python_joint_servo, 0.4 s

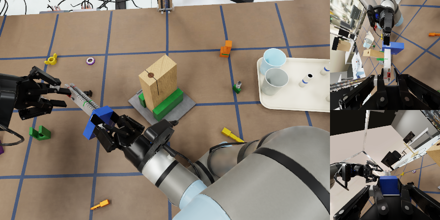R joints 126 -48 122 -258 -77 46, 420 157 238, 67 74 6, 55 -45 -71, 53. L joints -63 -79 -122 -77 47 -192, 464 253 261, 22 -67 -71, -58 50 -64, 33. Camera 170 -22 809, 41 3 -91, -2 -100 -4
right.servo_j([2.191, -0.838, 2.130, -4.499, -1.345, 0.797])
right.gripper.move(0.053)
left.servo_j([-1.092, -1.374, -2.123, -1.344, 0.817, -3.342])
left.gripper.move(0.033)

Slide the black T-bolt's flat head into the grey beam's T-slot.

right.gripper.move(0.013)
left.servo_j([-1.198, -1.796, -1.857, -1.184, 1.067, -3.951])
left.gripper.move(0.029)
